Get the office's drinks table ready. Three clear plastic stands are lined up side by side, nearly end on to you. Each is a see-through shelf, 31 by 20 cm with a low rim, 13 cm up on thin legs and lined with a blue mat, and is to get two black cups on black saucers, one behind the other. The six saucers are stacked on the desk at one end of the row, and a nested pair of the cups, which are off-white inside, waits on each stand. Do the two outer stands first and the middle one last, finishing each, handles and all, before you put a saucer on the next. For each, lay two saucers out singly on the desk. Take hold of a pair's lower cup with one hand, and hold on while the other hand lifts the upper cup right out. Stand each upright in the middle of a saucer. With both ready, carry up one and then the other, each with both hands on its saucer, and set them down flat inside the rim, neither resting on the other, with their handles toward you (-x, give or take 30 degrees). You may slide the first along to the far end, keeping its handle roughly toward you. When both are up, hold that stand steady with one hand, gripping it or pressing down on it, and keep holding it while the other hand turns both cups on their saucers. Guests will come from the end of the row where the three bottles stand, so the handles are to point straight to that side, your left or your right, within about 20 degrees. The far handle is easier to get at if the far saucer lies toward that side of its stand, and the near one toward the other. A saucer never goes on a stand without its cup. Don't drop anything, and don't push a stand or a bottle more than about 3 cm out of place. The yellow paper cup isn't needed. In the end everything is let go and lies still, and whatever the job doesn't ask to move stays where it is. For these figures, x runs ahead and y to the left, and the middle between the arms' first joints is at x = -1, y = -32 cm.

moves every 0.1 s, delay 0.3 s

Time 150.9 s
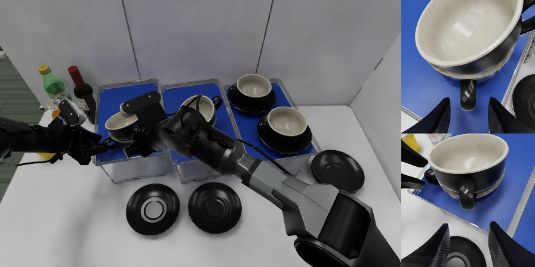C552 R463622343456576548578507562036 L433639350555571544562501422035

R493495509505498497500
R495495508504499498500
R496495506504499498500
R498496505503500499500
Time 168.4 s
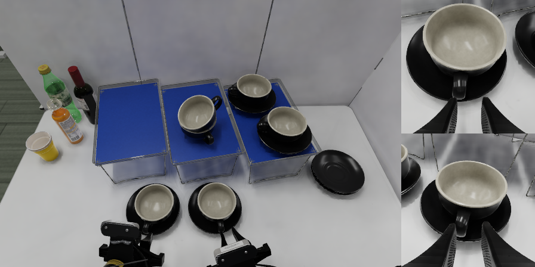C552 R513661299478543587594486531023 L464666298518570569598491484022

R499496504504479483500 L519497500497490484500
R499497504504479483500 L519500501497491485500
R498498504504478483500 L520501501497492486500
R498499504504478483500 L520502502496492486500
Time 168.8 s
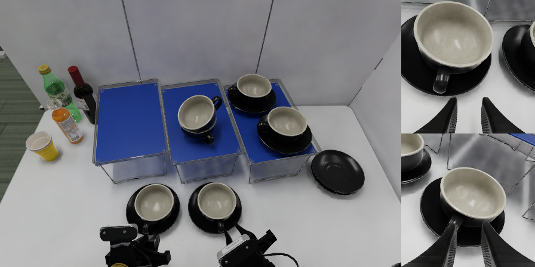C552 R515658301467545583581468549023 L469664297522569569596473496022

R498500504505478483500 L521502503496492486500
R499500503505479483500 L521504503496492486500
R500501503505479483500 L521505503495491486500
R502502502506479483500 L520506504495491486500
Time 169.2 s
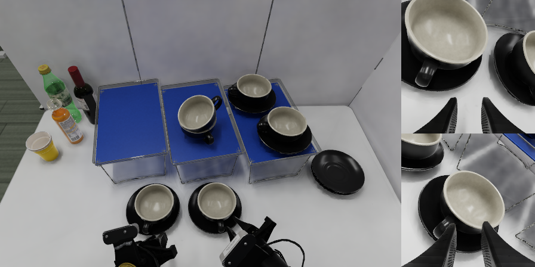C552 R515657303458547577561452563023 L474664297525568569591459508022

R503503501506479483500 L520506504495491486500
R504504500506479483500 L520506504495492486500
R505505500506479483500 L520506504495492486500
R507508500507479482500 L520507505494492486500
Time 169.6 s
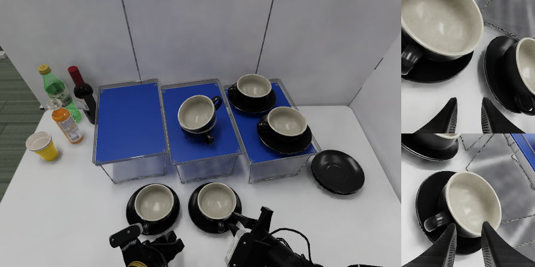C552 R516657304450551570533437570023 L480665298528567569581445521022

R508510500507480482500 L519507505494492486500
R509512500508480482500 L519508505494492486500
R509513500508480483500 L519508505495492486500
R510515499508480483500 L519509505495491487500
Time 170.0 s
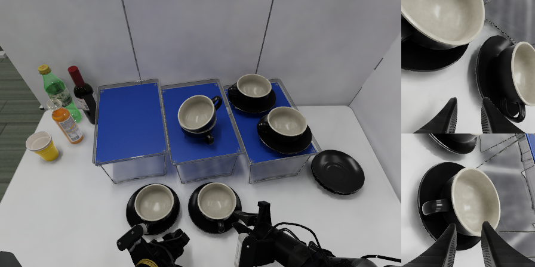C552 R518658305445555564509428569023 L484667299531566568570436531022

R511518498508480483500 L519508506495491487500
R512523498508480483500 L518508507495491486500
R512524499507481485500 L517508508496492487500
R507517499505485490500 L513506506498494490500
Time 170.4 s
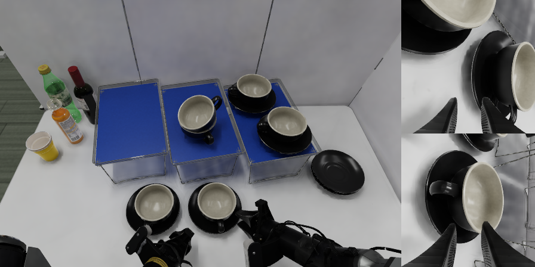C552 R522661305442558558482422560023 L489669300533566567556429542022

R503514501504488494500 L512504506499495493500
R501513502504490495500 L510504505499496494500
R500512503504491496500 L509504505499497494500
R500510504503492496500 L508504504499497495500
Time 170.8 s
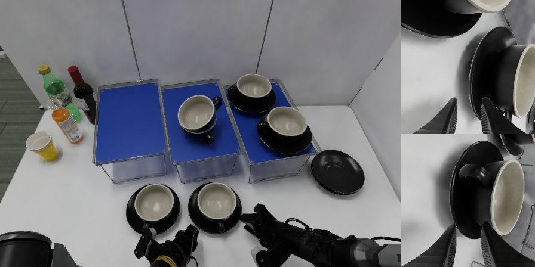C552 R526668305441563550459423548023 L494672302535565567542425551022

R500509505503493497500 L508504505499498496500
R499508507503494497500 L508504505499498496500
R497507508503494498500 L507504504499498496500
R497506507502495499500 L506503504500498497500
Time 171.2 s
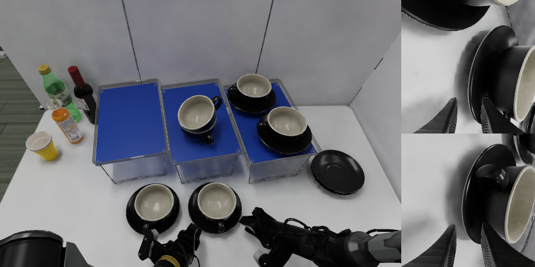C552 R527672305439564547451423541023 L496673302536564567536424554022

R498503506501497499500 L505502503
R498501504 L504501503
R498501504 L504501503
R499501503 L503501502
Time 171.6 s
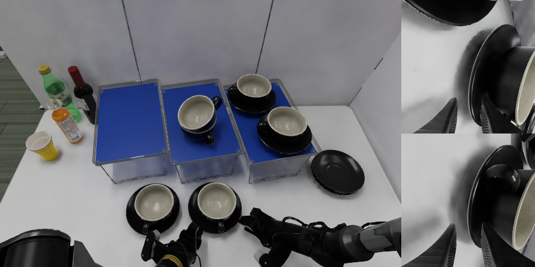C552 R526674306438564545447423536023 L497674303537564567532423556022

R499501503 L503501502
R500502502 L503501502
R500502501 L502500501
hold
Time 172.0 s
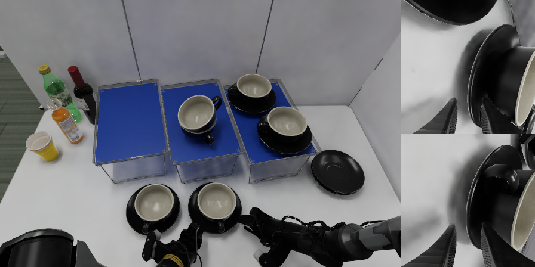C552 R526673307438564546447423536023 L497674303537564568532423556022

hold
hold
hold
hold
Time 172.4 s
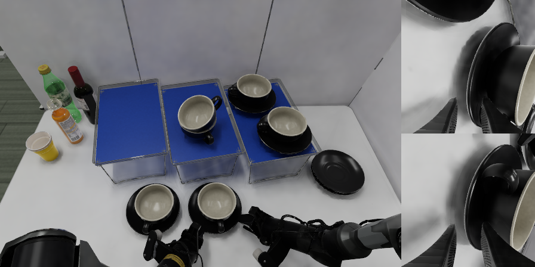C552 R526673307438564545447423536023 L498674303537564568532423555022

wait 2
R499502502 L501502502
R497505503 L503503504
R493508505 L506506508
R489510507 L508509511500501499500
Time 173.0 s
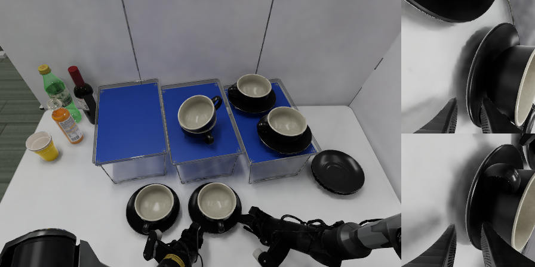C552 R526674307438565545447424536023 L498674303537564568532423555022

R487508509 L508511511
R486507509503500502500 L507510511
R490502507503500502500 L505506507
R493499505503499502500 L503503504
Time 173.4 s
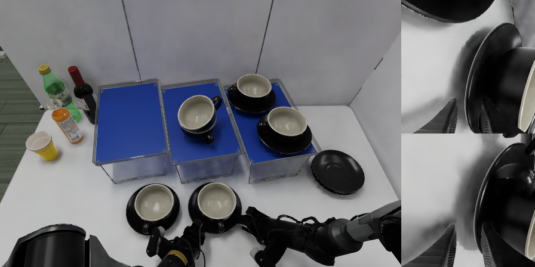C552 R524678309439566544445425538023 L499677307537563568532423555022

R496497503 L501501501
R496497502
R496497501
R496497501
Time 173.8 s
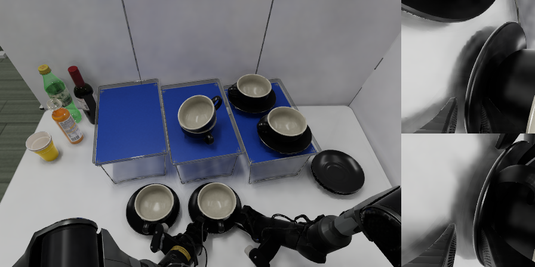C552 R522680310439566544446425538023 L501679308538563567532423555022

R497497501502500501478 L500500500500500500478
R498498500501500501478 L500500500500500500478
R500500499500500500491 L500500500500500500491
R503505495498499497500 L500502499498499499495
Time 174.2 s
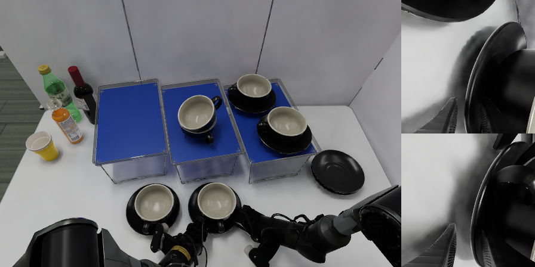C552 R522679311438564545447423536017 L501679308538563567532423555016

R503505496498500497500 L500502499498499499495
R503505496498500497500 L500502499499499499495
R502501496499499499496 L500499499
R502498496 L500496499
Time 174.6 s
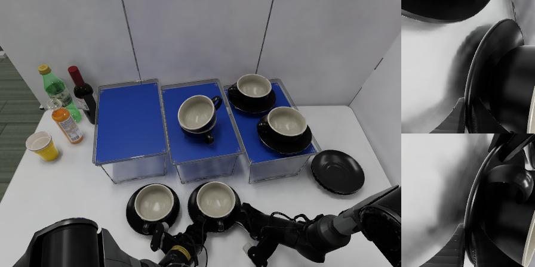C552 R521678312437562547449421535006 L501678309538563568533422553005

R502491497501499501496 L500488499501499498495
R501484497502500503496 L500481499503499497495
R501481497503499504496 L499478500504500498495
R499479499504499505496 L499476501506500499495
R499483500505498504496 L498479504507501500495
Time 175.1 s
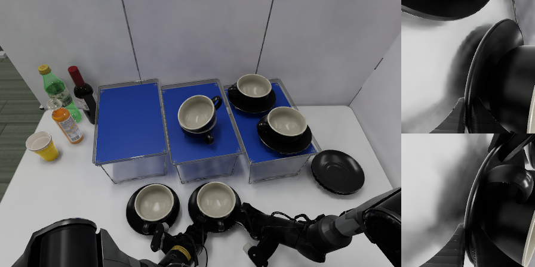C552 R521677311437563547449422536005 L501678308539563567531422555005

R499487501505498503497 L497483505507501501496
R499490501504498502497 L497486505507501501496
R498491501504498502497 L497487505507501502496
R498491501505498502497 L497487505507502502496
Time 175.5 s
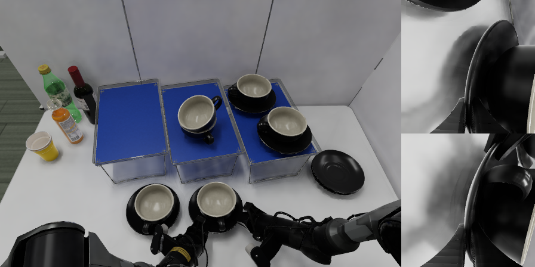C552 R522674310436561547451421537005 L501675307539563567528422556005

R498491502505498502497 L497487506507502502496
R498492502505498501497 L498489506506501502496
R499495501504498500497 L498492504504501501496
R499498500503497500497 L499496503503501501496
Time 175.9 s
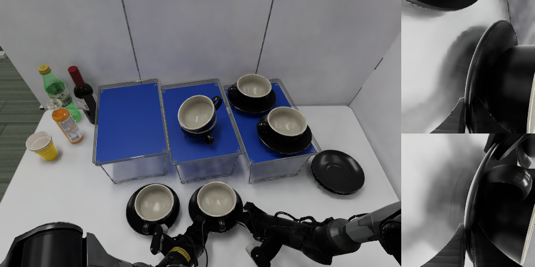C552 R521673310435560548453420537005 L501673307540561568528421554005

L499498502
R500501498
R500503497
R500503497
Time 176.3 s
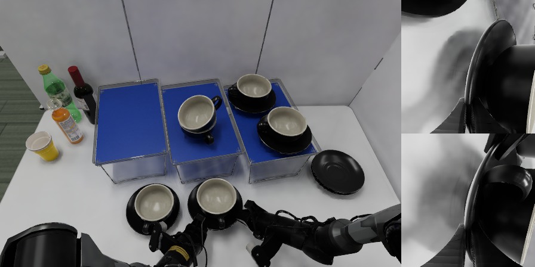C552 R521671312434557549454418534005 L501671308540559570529419551005

R500502498
R500502498 L500502499
R500502498
R500502499
hold
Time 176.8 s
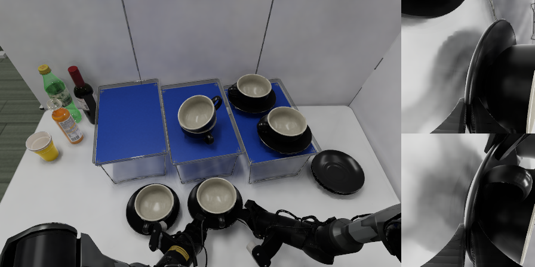C552 R521671312434557549454418533005 L501671308540559571529419551004

R499498498 L500497498
R498494496 L499494497
R494483493 L495483494
R491475490499501499497 L491474491500501500496
R487466487499502500497 L487466489
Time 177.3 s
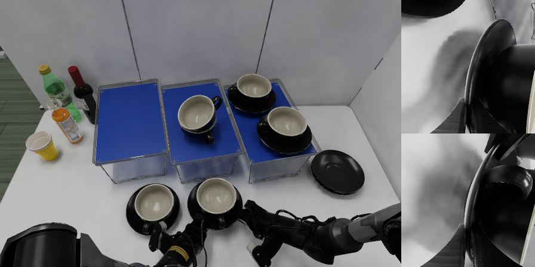C552 R521670312433556549454417532005 L501671308540558571529419551004

R485461486 L484460490501501500496
R482457490499503501497 L482457494502502500496
R480456494499503501497 L480455497503502500496
R476458500499504501497 L477457504502502500496
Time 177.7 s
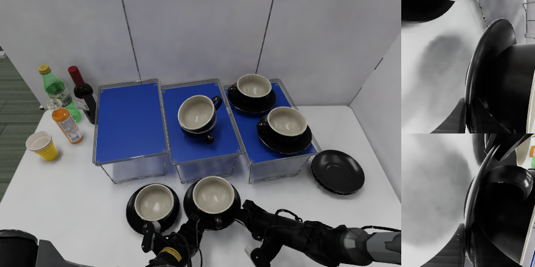C552 R518662308434556549454417532005 L498662305541558570530419550004

R473459506499504501497 L475459510502503500496
R471466513498504501497 L473465518501503500496
R471471518498505501497 L473470522501503500496
R478481514498504501497 L481479518
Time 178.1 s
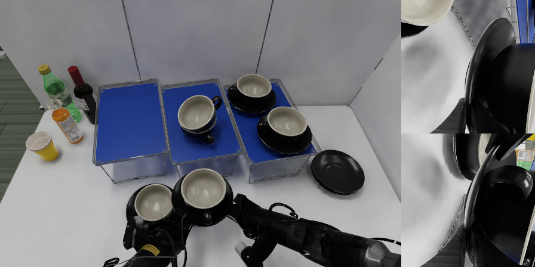C552 R510647307434555551455416531005 L489647304544557570531418548004

R477484516498504501497 L480483520
R474486519498504501497 L477484524501503500496
R477487517498504501497 L481486521
R476488519498504501497 L480486523501503499496
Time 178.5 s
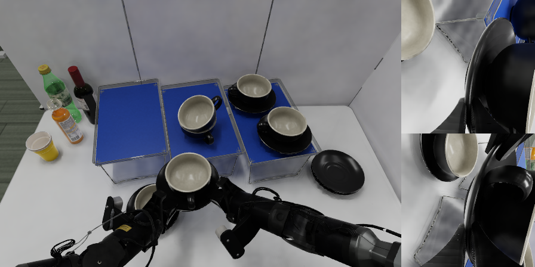C552 R502640313435555553456416532005 L481640310545557569532418547004

R473487521499505501497 L477485527501503500496
R478487518499505501497 L482486524501503500496
R476487520498503501497 L480485525502503500496
R484490513498503502497 L488487518502503500496
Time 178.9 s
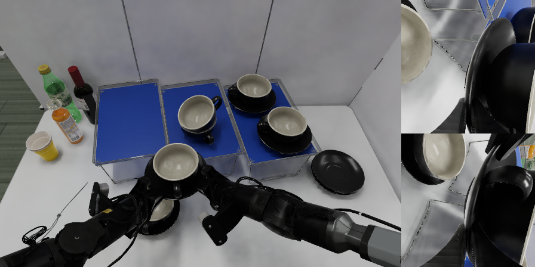C552 R493638319436556553456417534005 L473638317547558567533418548004

R490491508499503502497 L495489513502503500496
R498493503499502502497 L502490508502502500496
R500493502499502501497 L504491507502502499496
R500493502 L504491507502502499496
